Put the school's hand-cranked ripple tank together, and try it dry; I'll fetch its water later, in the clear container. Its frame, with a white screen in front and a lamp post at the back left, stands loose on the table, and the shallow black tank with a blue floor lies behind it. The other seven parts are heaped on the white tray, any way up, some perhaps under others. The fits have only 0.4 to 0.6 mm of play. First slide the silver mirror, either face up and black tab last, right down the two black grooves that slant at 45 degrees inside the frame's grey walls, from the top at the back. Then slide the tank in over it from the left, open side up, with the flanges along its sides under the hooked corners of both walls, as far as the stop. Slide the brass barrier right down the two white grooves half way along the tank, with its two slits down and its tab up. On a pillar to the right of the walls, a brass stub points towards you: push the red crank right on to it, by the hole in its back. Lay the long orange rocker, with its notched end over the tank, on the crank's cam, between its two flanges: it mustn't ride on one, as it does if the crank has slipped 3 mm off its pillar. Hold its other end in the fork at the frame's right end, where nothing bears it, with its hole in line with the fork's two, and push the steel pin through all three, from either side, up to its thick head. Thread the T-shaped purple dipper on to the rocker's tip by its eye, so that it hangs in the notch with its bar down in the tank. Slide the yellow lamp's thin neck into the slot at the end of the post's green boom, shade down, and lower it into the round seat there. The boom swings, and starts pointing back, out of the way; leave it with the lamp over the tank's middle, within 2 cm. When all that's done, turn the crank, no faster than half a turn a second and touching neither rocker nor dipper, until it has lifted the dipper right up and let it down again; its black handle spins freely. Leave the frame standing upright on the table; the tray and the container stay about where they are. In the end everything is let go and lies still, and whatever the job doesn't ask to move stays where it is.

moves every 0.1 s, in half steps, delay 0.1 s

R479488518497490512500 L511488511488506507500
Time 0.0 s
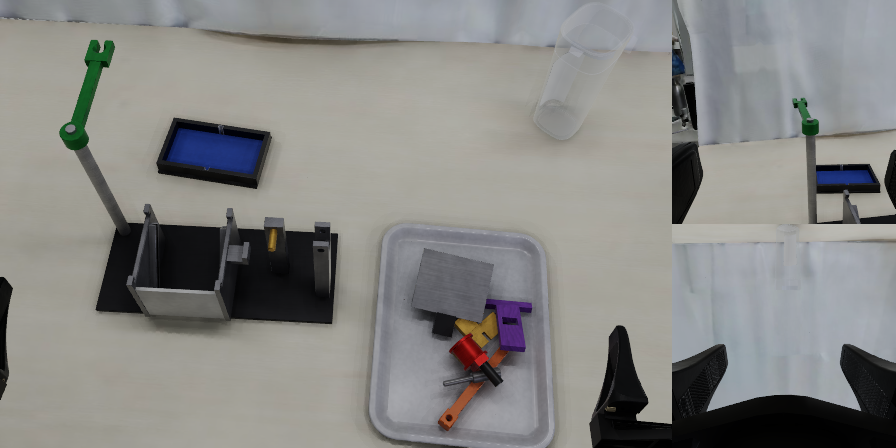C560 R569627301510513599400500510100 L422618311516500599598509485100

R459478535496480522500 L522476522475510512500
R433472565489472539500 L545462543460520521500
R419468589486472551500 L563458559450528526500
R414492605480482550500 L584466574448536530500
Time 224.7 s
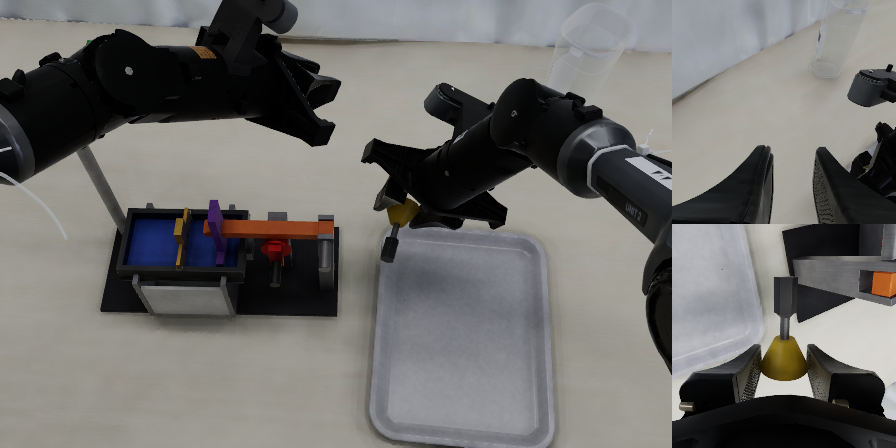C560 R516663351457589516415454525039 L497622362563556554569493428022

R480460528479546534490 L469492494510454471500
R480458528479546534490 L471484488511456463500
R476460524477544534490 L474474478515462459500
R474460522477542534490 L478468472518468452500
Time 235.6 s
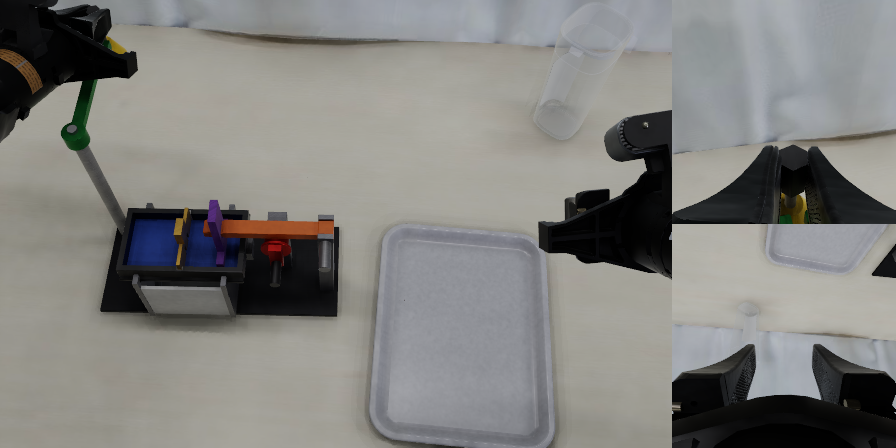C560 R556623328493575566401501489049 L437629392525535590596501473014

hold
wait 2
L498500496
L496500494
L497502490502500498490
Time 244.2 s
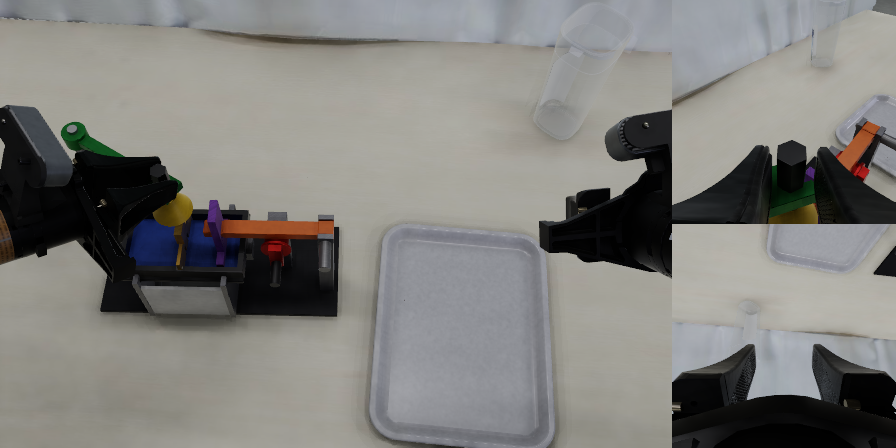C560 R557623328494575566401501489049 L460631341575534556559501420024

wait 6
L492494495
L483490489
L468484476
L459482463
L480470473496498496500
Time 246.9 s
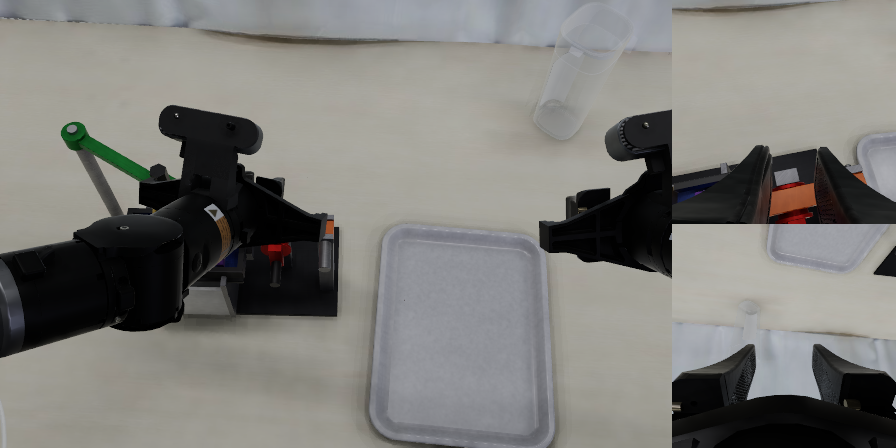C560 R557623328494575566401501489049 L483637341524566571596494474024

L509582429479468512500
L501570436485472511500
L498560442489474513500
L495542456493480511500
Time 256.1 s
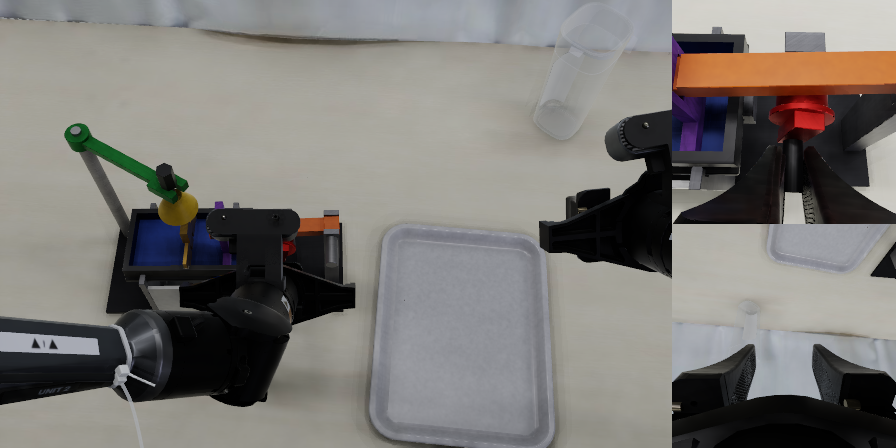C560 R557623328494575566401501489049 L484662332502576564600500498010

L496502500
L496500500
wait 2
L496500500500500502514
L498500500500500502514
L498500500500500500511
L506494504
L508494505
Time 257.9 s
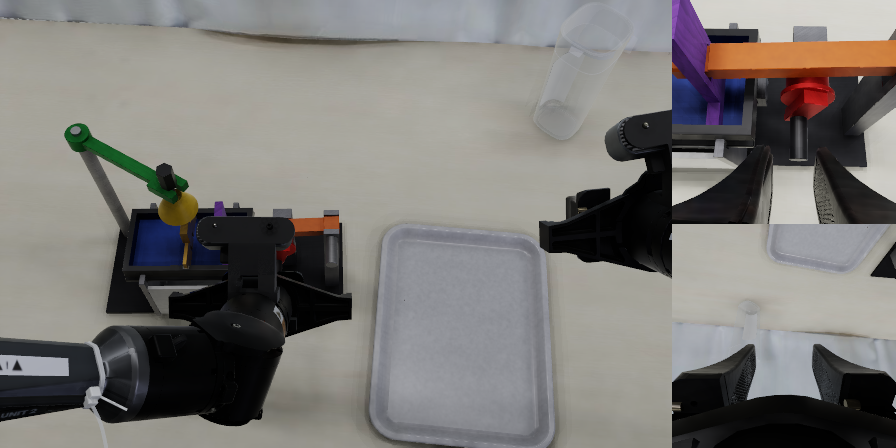C560 R557623328494575566401501489049 L483656326501577564600500498023

L503478484
L504490494
L504492496
L504492496
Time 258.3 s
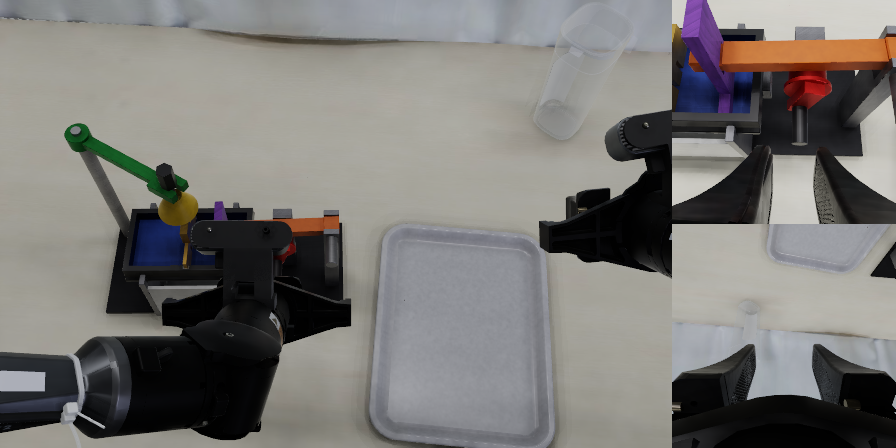C560 R557623328494575566401501489049 L483654324500577564600501499023

L504492496
L504494496
L504496498
hold
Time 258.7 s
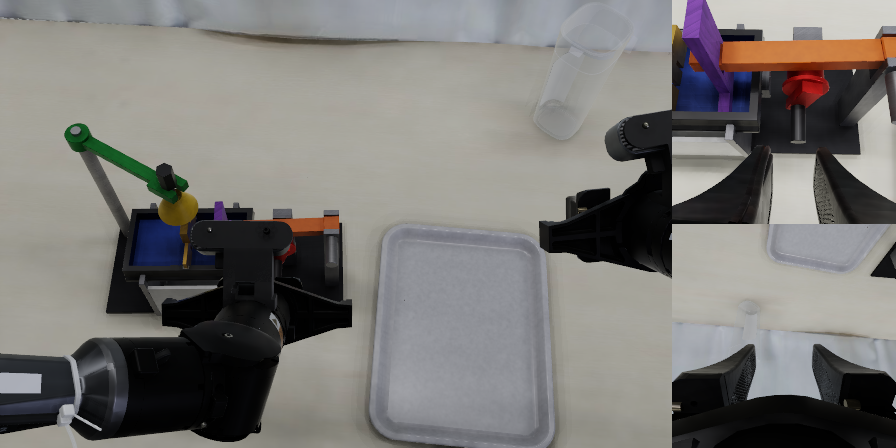C560 R557623328494575566401501489049 L483653324501577564600501498023

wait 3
L503514512500498502500
L506526526500494502500
L505540536500494502500
L503548542
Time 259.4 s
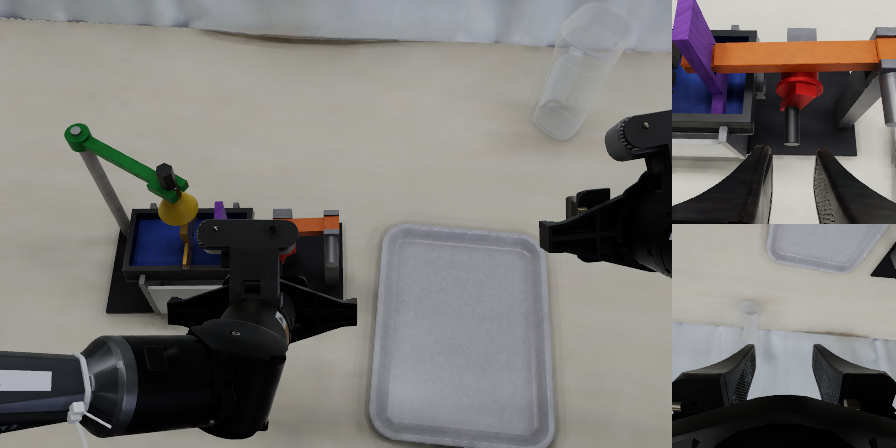C560 R557623328494575566401501489049 L484654325500577564600501499023

L503544538
L506540532
L506530522
L505524516
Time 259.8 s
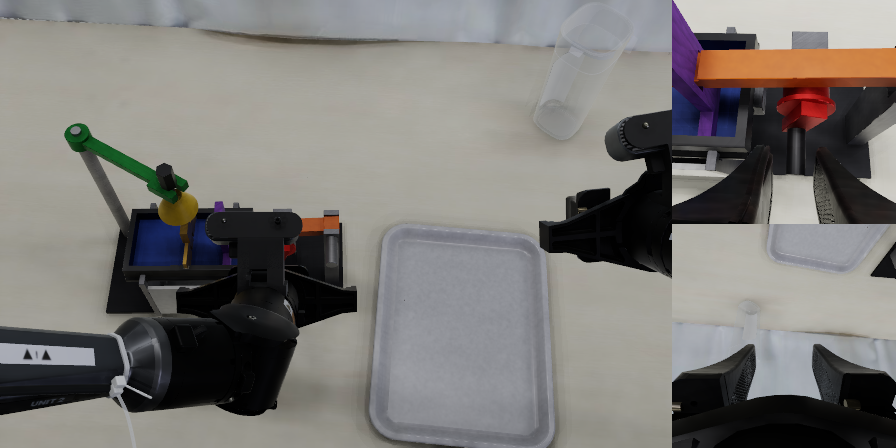C560 R557623328494575566401501489049 L484659330498576564600502500023

L503516512
L503514508
L502512506
L502512504
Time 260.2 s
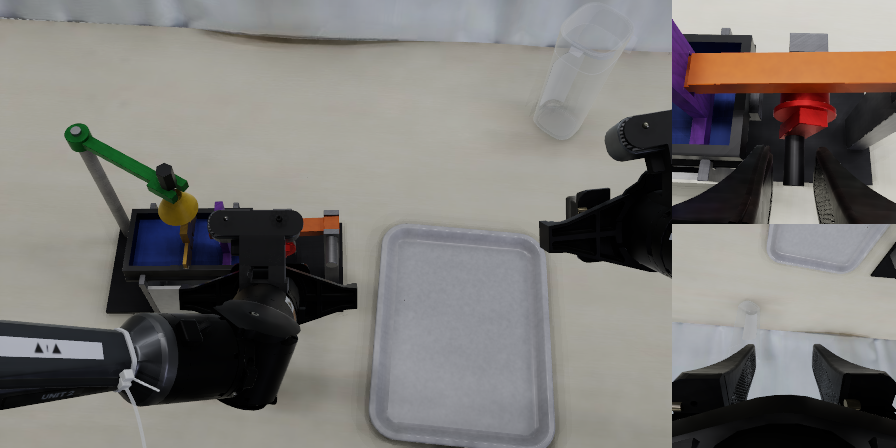C560 R557623328494575566401501489049 L484661331498576565600502500023

L502512504
L502512504
L502510504498500498478
L500506502498498500478
L500502502500498500490
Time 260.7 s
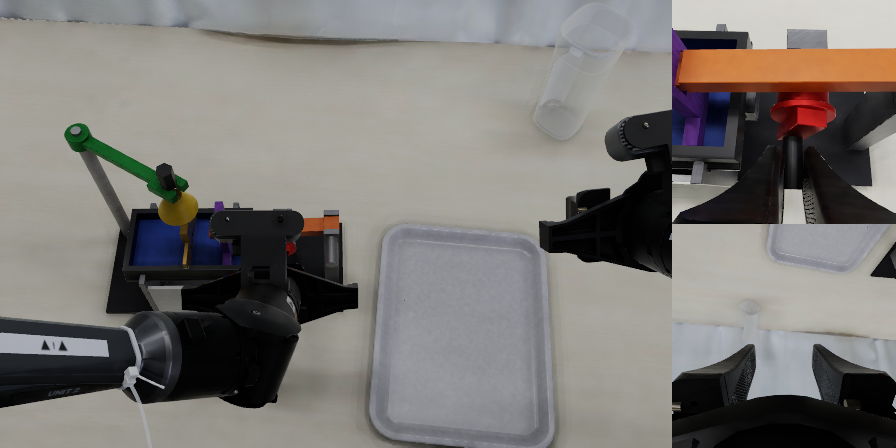C560 R557623328494575566401501489049 L485662331499577564600501500010

L498502500500498500491
L498502500500498500491
hold
hold
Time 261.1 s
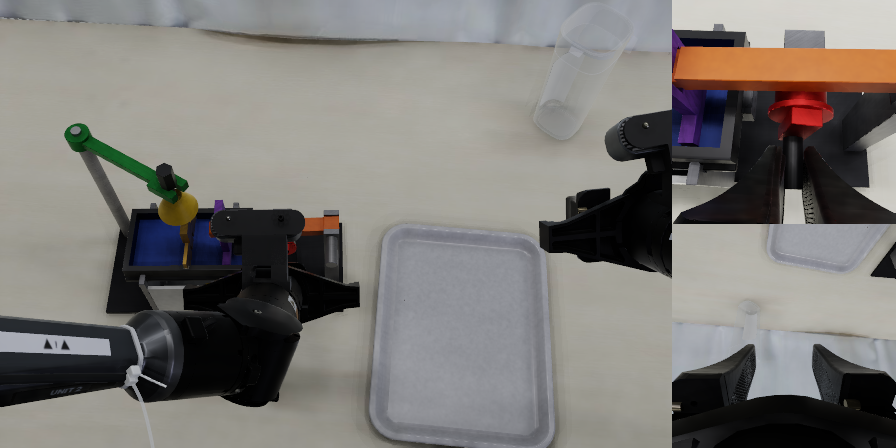C560 R557623328494575566401501489049 L485662332499577564600501501010

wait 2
L498502502
L496502504
L497500508
L497500510
L499500508
L498502504
L498502504
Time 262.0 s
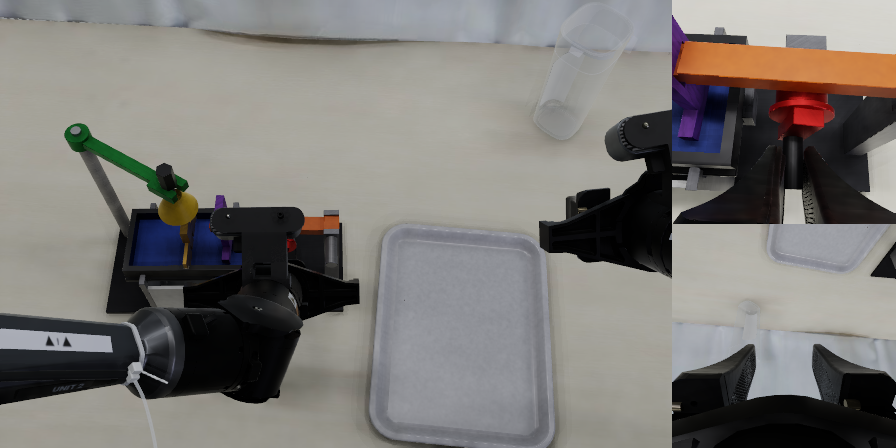C560 R557623328494575566401501489049 L485662332499577564600501501010

L498500504
L498500504
L498502504
L498500504
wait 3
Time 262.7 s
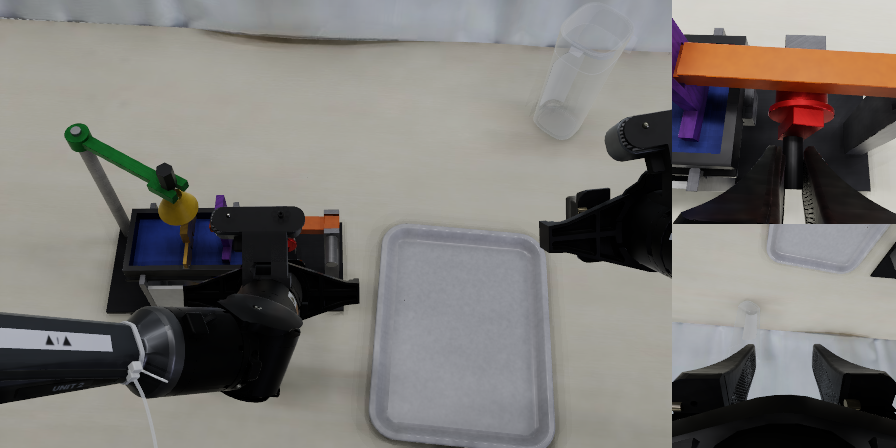C560 R557623328494575566401501489049 L485662333499577564600501501010

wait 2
L502502500500502502491
L506502498
L508502497
L510502497
L512502497
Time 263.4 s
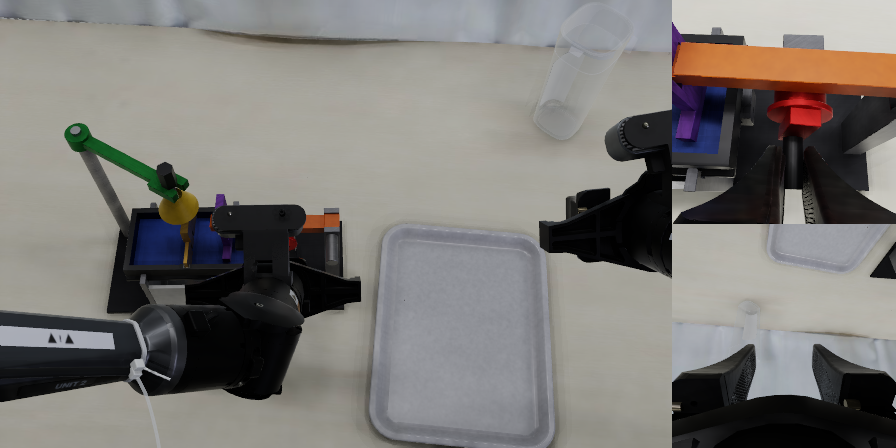C560 R557623328494575566401501489049 L485662333499577564600500501010

L514500497
L516500495
L517498493
L519498492
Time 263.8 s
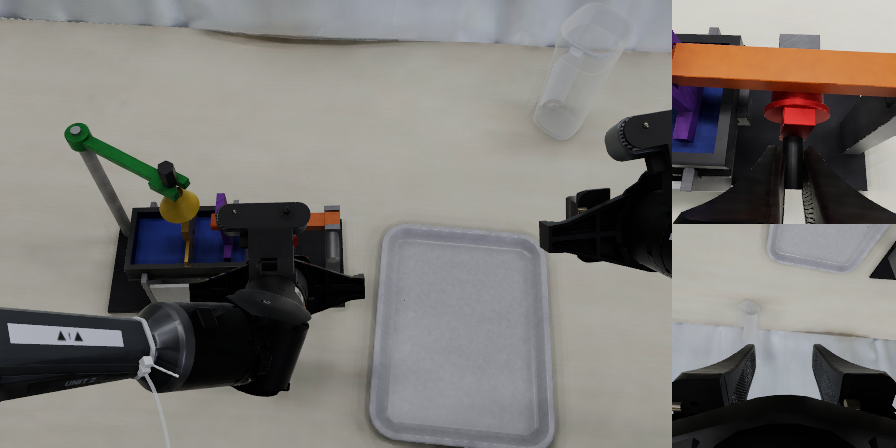C560 R557623328494575566401501489049 L486662333498577564600501502010

L521496492
L523494492
L523492490
L525488490500506498491
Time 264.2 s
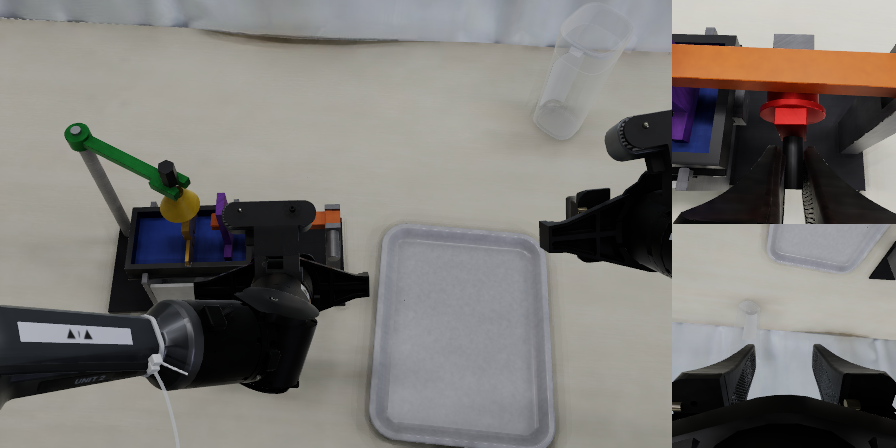C560 R557623328494575566401501489049 L487662334496577564600502503010

L525486490500506498491
L525484490502506498491
L521480490502506498491
L521478490502506498491
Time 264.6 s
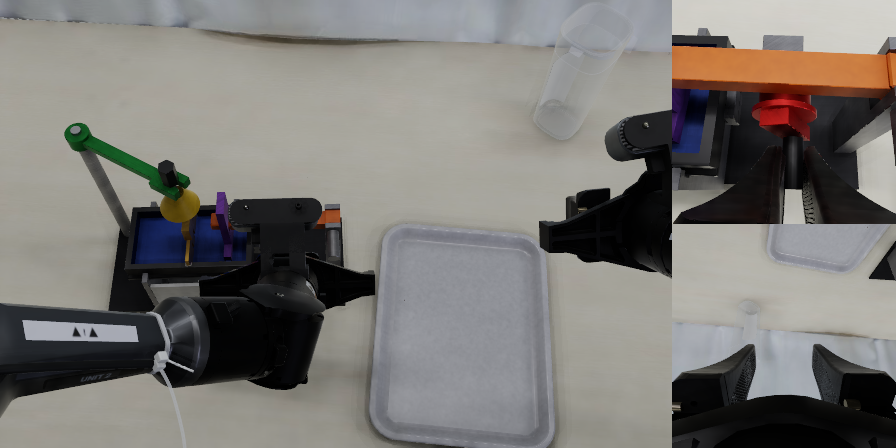C560 R557623328494575566401501489049 L488661334496577563600502503010

L519476490502506498491
L517474491502506498491
L515472491
L515470491504504498491
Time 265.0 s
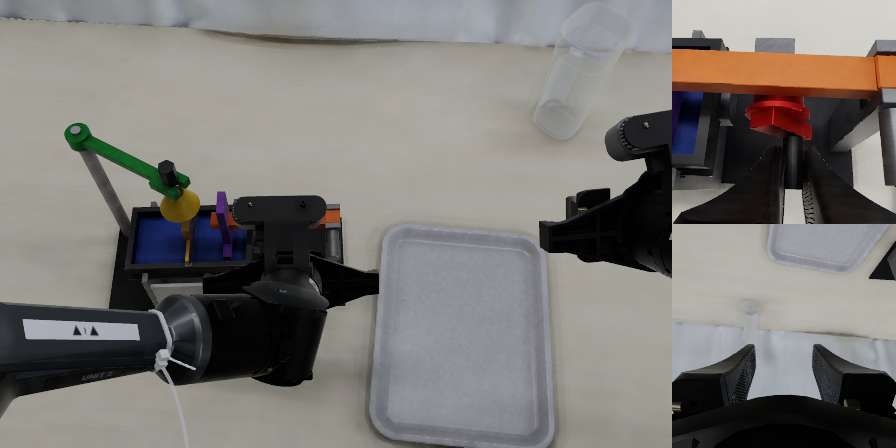C560 R557623328494575566401501489049 L489661334497578563600502502010

L513468491504504498491
L509466491
L506464494
L504462494
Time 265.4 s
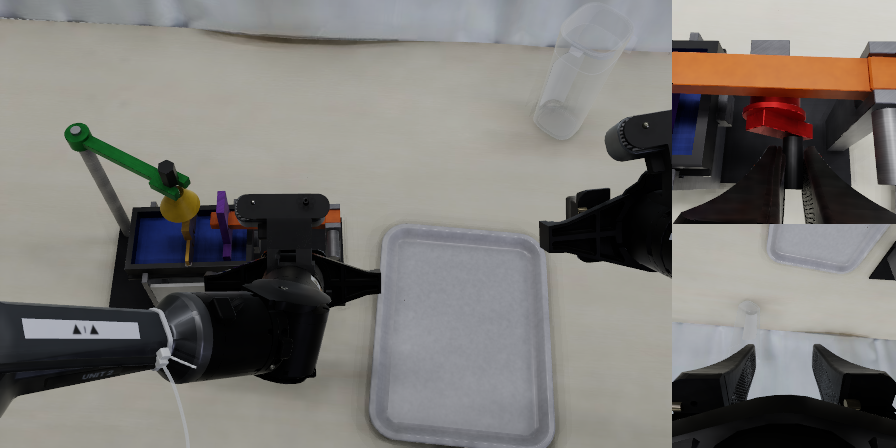C560 R557623328494575566401501489049 L489660334497578562600503502010

L503460492
L501458492
L499456492506502498491
L498454494506502498491
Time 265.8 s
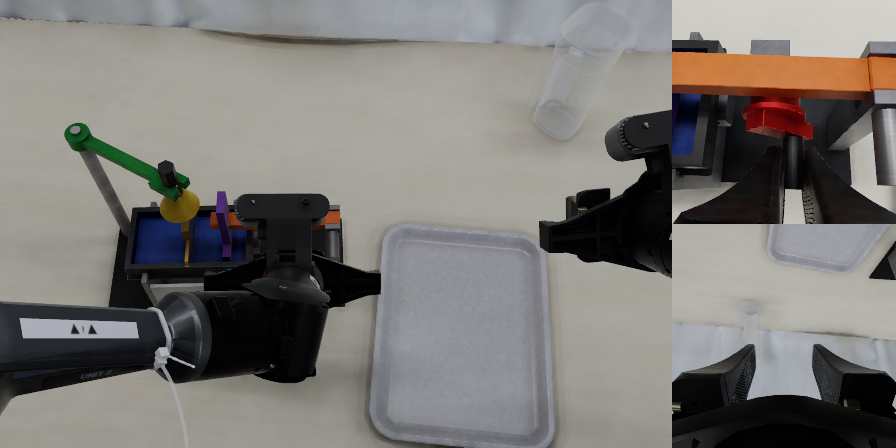C560 R557623328494575566401501489049 L489660334497579562600503501010

L496452494506502496491
L492450495508500495491
L492450497508500495491
L490448499508500495491
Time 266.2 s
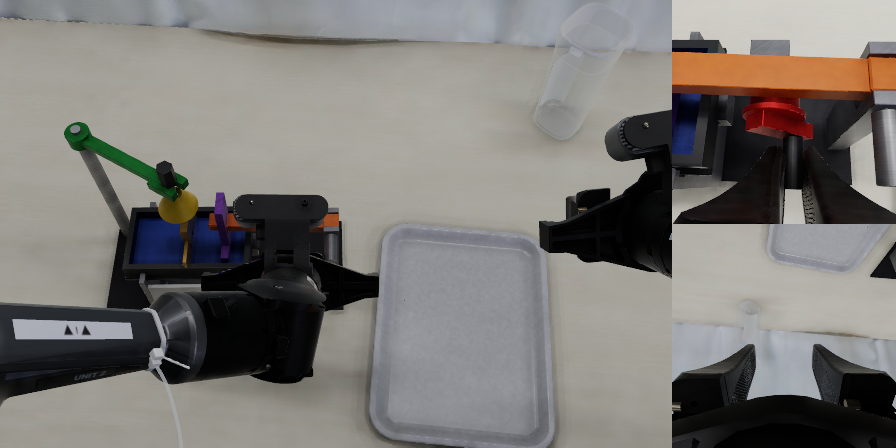C560 R557623328494575566401501489049 L489660333497579561600504500010

L488448499508500495491
L486448501510498495491
L484450503510496493491
L484452503510494495491
